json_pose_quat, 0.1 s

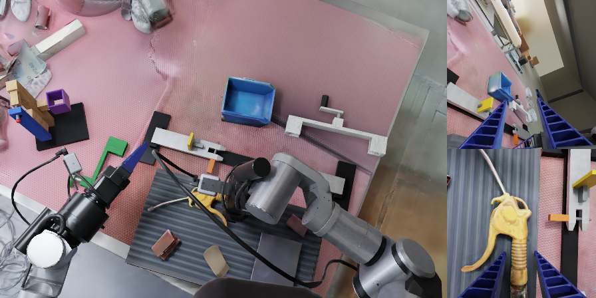R 355 39 85, 8 40 -91, 100 -7 5, 44. L 412 237 215, 91 -42 -6, -12 -40 91, 47. Camera 137 17 1105, 31 4 -95, 13 -99 0
{"right": {"position": [0.355, 0.039, 0.085], "rotation": [0.122, -0.713, -0.669, -0.169], "gripper": 0.044}, "left": {"position": [0.412, 0.237, 0.215], "rotation": [0.484, 0.684, 0.252, 0.484], "gripper": 0.047}}

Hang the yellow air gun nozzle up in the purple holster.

{"right": {"position": [0.354, 0.040, 0.079], "rotation": [0.123, -0.713, -0.669, -0.168], "gripper": 0.038}, "left": {"rotation": [0.484, 0.685, 0.252, 0.484]}}
